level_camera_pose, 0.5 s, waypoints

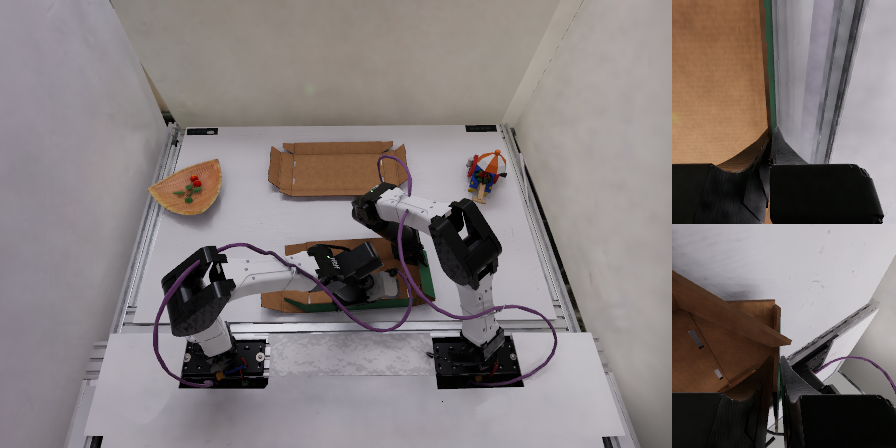R 216 892 412, 63 78 0, 77 -63 6, 7. L 25 905 303, 39 92 0, 6 -2 -100, 2. Camera 937, -1 86 51, 100 1 0
R554723353563578500577437506007 L506726326539592500506498400002

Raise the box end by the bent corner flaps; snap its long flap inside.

R553722354564577503577436504007 L506726326539592500506498400000
